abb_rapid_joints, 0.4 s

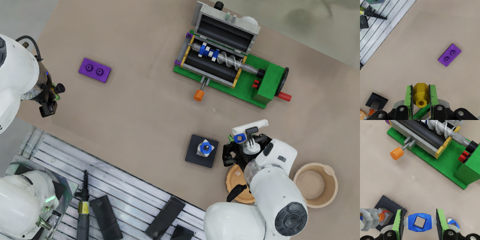R joints 9 -26 29 -148 36 155 -31, 419 -91 197, 42 39 -82, 68 -73 0, 43. L joints 0 -44 -6 -129 -4 85 -139, 303 356 344, 0 0 -100, 72 70 0, 23. Camera 275 16 1325, 10 5 -99, 44 -90 0
T_ROB_R: MoveAbsJ [9.0,-26.4,29.1,-148.1,35.7,155.2,-31.4], vmax, fine, tool0;
T_ROB_R: g_MoveTo 43.0;
T_ROB_L: MoveAbsJ [-0.5,-44.4,-5.6,-128.9,-4.5,85.3,-139.4], vmax, fine, tool0;
T_ROB_L: g_MoveTo 22.6;

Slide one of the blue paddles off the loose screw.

T_ROB_R: MoveAbsJ [14.9,-19.4,24.1,-150.6,42.8,163.2,-43.7], vmax, fine, tool0;
T_ROB_R: g_MoveTo 2.6;
T_ROB_L: g_MoveTo 0.0;
